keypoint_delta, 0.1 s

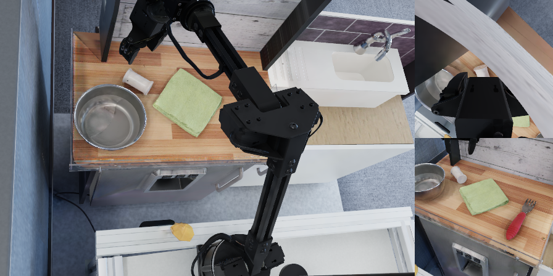R 70 615 384, -17 98 -11, 68 20 71, 51. Camera 700, 28 90 34, 95 -30 0

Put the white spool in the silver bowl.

R508516492510501490502501497
